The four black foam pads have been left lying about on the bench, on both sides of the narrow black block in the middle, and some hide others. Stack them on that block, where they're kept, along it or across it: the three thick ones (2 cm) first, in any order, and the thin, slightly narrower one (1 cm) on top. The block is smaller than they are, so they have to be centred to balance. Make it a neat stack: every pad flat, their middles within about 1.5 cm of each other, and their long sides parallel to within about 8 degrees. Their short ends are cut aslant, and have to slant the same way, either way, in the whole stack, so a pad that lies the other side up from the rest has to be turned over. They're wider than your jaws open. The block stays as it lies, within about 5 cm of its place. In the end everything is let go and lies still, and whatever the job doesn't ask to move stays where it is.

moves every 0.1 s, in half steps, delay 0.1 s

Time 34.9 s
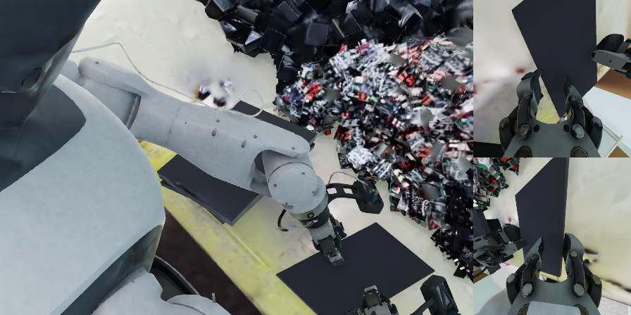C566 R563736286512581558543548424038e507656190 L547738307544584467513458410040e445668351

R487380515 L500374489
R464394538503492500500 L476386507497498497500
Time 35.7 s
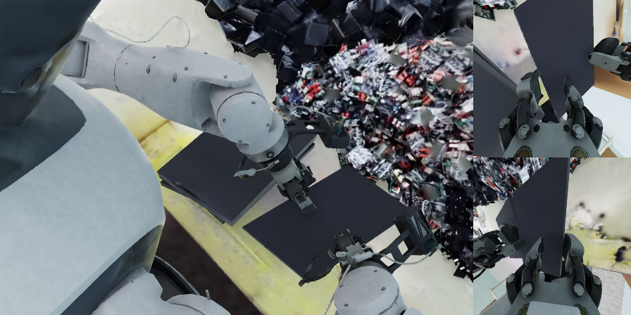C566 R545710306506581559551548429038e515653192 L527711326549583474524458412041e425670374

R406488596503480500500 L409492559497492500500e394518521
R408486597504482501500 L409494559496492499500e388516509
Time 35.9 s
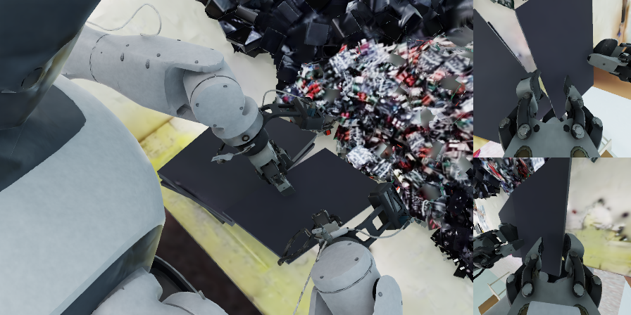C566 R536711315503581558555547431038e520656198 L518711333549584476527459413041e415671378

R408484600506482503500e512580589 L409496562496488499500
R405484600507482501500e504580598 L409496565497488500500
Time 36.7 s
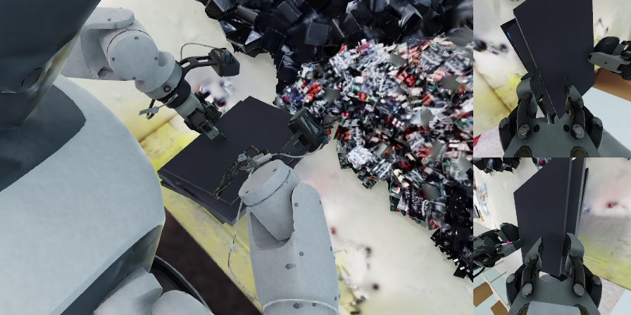C566 R510714344494580559566548442038e522677227 L489715359553583484540459418041e377668380

R483504503 L497504486
R489496503 L500496486
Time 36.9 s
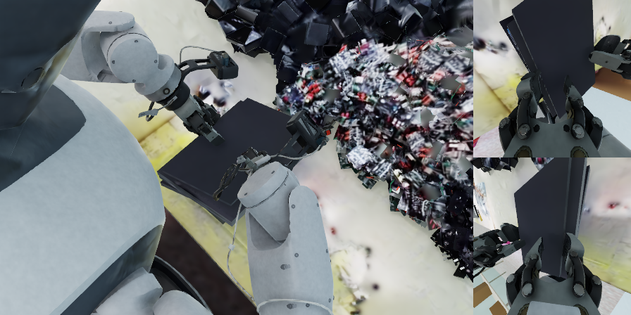C566 R509716345494580559566548442038e520679227 L488717359553583483540458418041e376668379

R489496503 L500496486
R489496503 L500496486
R489496503 L500496486
R490496504 L500496486
R490496504 L500496486
R494502500 L499504487496500499500
R499508499501494501500 L499512487
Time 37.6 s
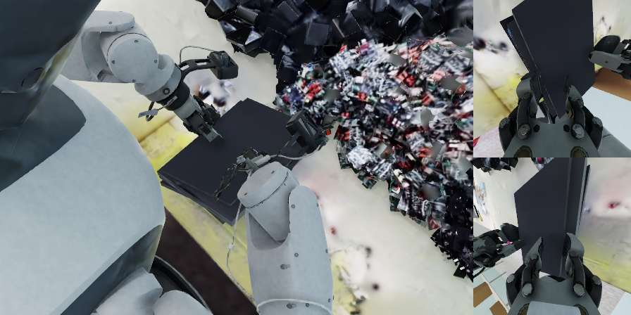C566 R509716345493580560566548442038e520679227 L488717359553583484540458419041e376668379

R506504489500494503500 L487506496497500500500
R517498480 L479496507
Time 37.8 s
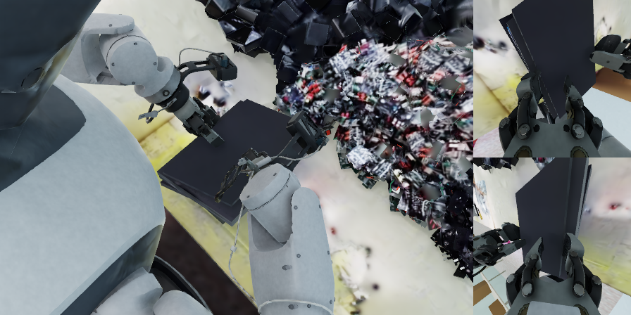C566 R509716344492580560567549444038e520678226 L487718359553583483541458419040e375668379

R528488475 L473486521
R528482472e496492473 L473480527
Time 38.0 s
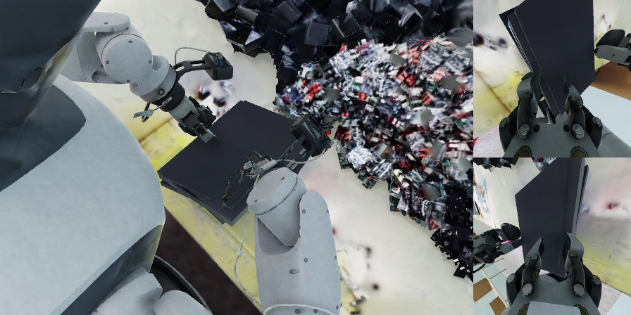C566 R511716342490580560567550444037e521677224 L485717360553583482540457419039e373667379

R518488482e490498484 L484486515
R504496493 L493494504
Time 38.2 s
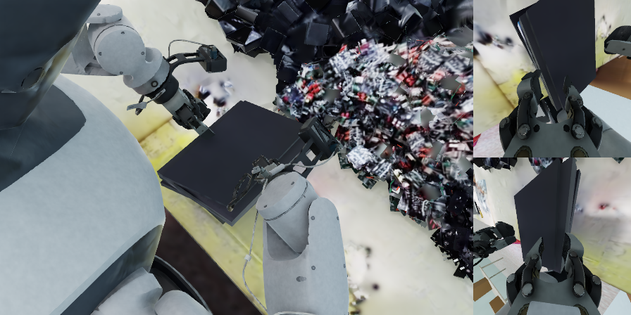C566 R514714340491580560567549444037e521676222 L483716362553583483540457419039e370665380

L497498497
hold
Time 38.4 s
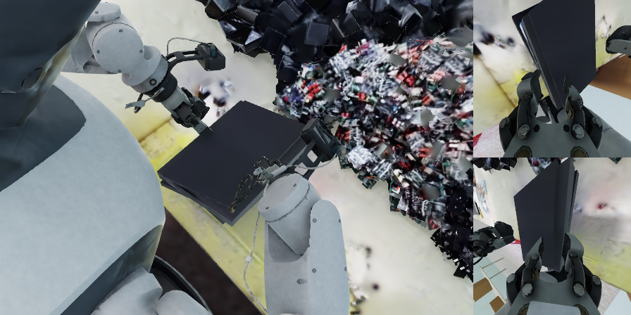C566 R514714340491580560567550444037e520676222 L483715362553583483540457419039e370665380

hold
hold
R513490482503494500540 L483488517497496494540
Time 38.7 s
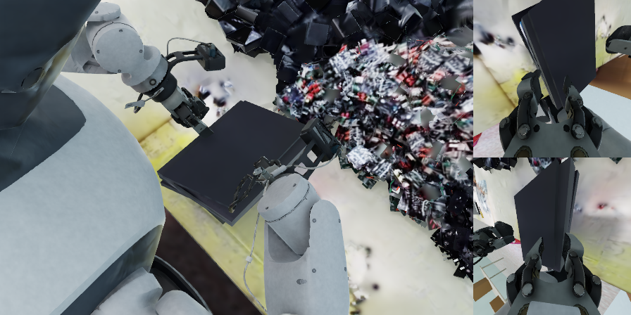C566 R514714340491580560567550444037e520676221 L483715362553583483540457419039e369664380

R526480463507490499540 L469478534496494490540
R544472439509486497540 L450470555494492486540
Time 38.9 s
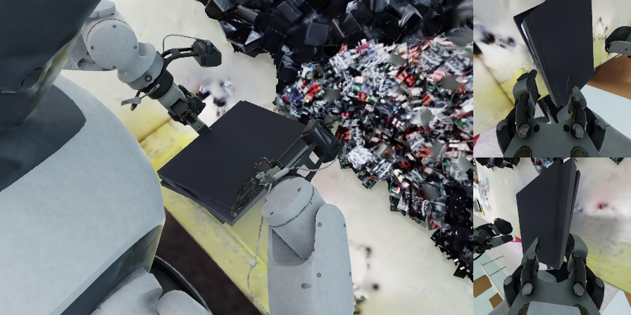C566 R515712338488578561568551448060e521674218 L481713364556581482540454420062e366662380

R550466425509482497540 L440462565493490484540
R551474435506486494539 L446472559496490490537
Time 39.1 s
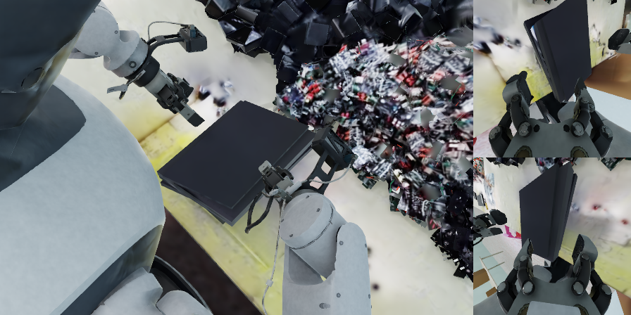C566 R519708332484575564572553455089e521669211 L476709370562576481539449423091e358656379

R537482449503490497523 L459480544497492491522
R519492473501494499508e494482477 L479490521499496496508e475478489
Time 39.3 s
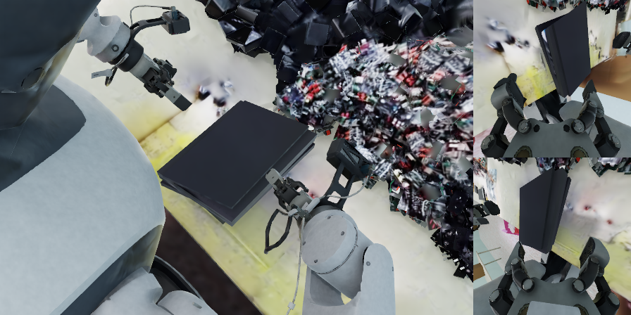C566 R523705326482574565575553460116e522663205 L471706375565573482539446425116e352649379

R510502490e492500494 L490500507e492500491
hold
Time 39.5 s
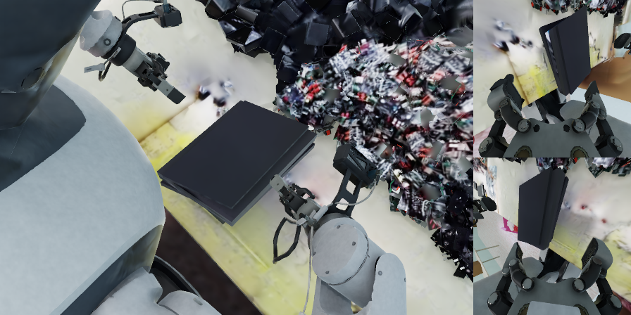C566 R525704324481574565576553461120e522661203 L469705377566573482540446426120e349647378

hold
hold
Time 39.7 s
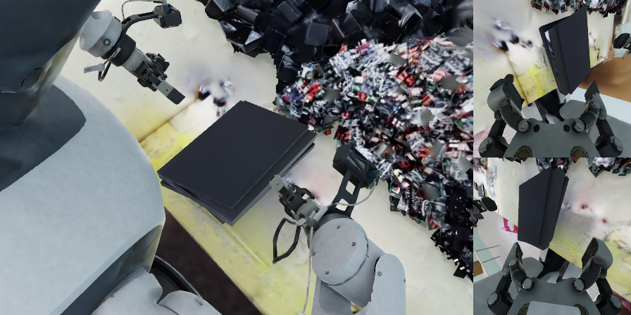C566 R525704324481574565576553461120e522661203 L469705377566573482540446426120e349647378

hold
hold
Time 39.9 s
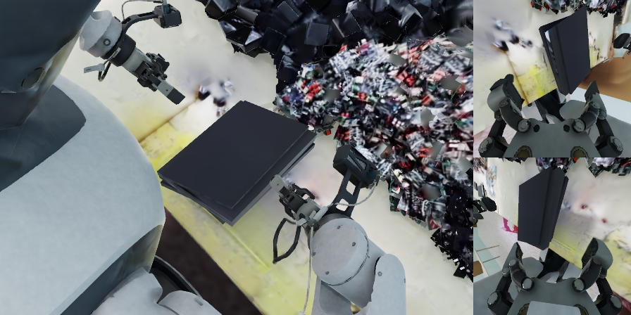C566 R525705324481574565576553461120e522661203 L469705377566573482540446426120e349647378

hold
hold
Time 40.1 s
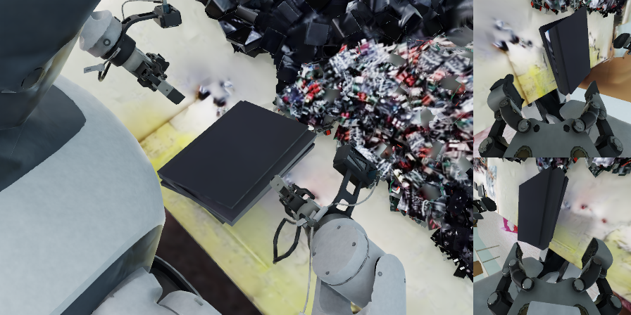C566 R525705324481574565576553461120e522661203 L469705377566573482540446426120e349647378

hold
hold
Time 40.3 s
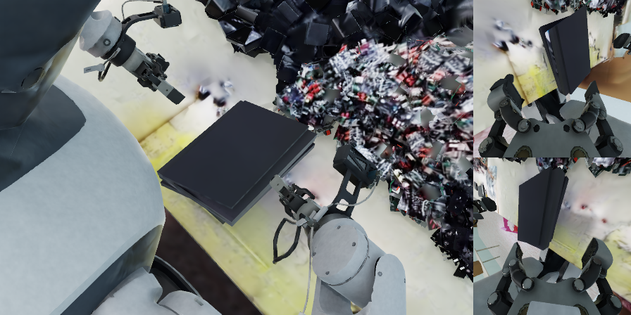C566 R525705324481574565576553461120e522661203 L469705377566573482540446426120e349647378

hold
hold
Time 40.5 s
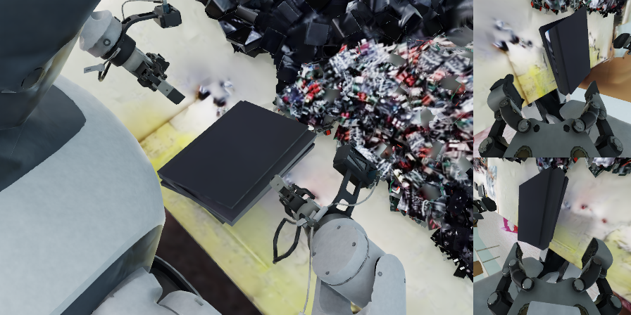C566 R525705324481574565576553461120e522661203 L469705377566573482540446426120e349647378

hold
hold
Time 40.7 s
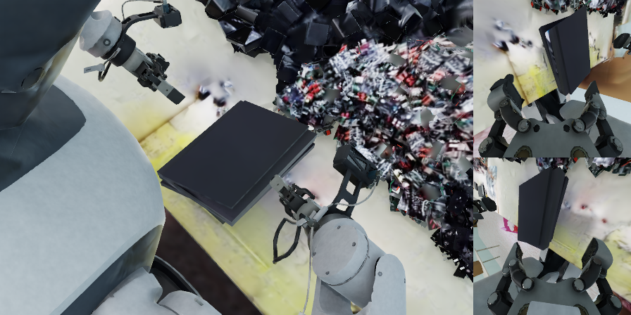C566 R525705324481574565576553461120e522661203 L469705377566573482540446426120e349647378

done
